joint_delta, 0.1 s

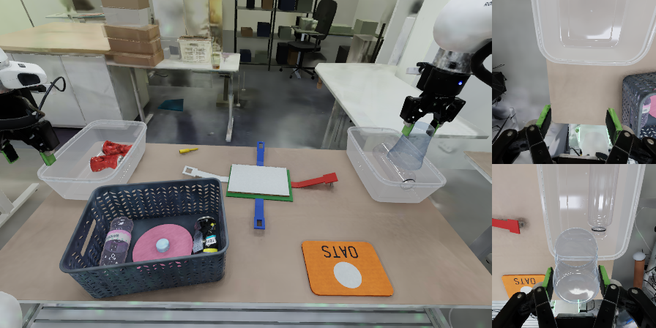R joints 16 -13 -21 -119 -6 107 -2, 489 -468 239, 0 -1 -100, 4 -100 1, 64. L joints 10 -36 1 -144 2 110 13, 359 483 199, -1 0 -100, -2 -100 0, 73. Camera -82 23 555, 79 -4 -61, -1 -100 5

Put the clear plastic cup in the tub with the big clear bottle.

R501501499484502518499500 L500500500500500500500501
